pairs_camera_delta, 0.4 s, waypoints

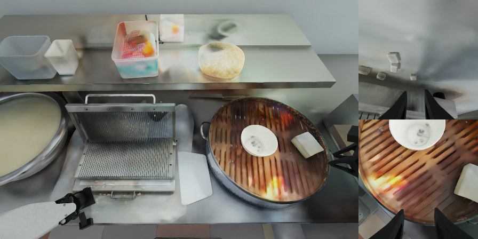R 497 127 562, -36 20 91, 72 -57 40, 35. L -396 330 766, -14 20 97, -92 35 -20, 20. Base. Camera 849, 0 -57 -82

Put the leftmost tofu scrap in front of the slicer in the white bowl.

R: position x=+0 y=+0 z=+0 rotation rx=+0.0 ry=-0.1 rz=-0.1 grip=+1 | L: position x=+5 y=+10 z=+15 rotation rx=-0.4 ry=+0.3 rz=+0.2 grip=-1 | base forward=+0 left=+0 turn_left=+0.0
